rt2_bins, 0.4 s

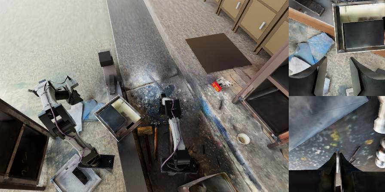R 486 -176 105, -1 -12 -99, -97 23 -2, 5. L 349 392 558, 54 -61 -58, -74 -67 1, 42. Camera -157 -48 1362, 56 2 -83, 5 -100 0

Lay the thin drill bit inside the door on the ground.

0 129 128 130 128 126 128 255 128 128 128 128 128 128 131
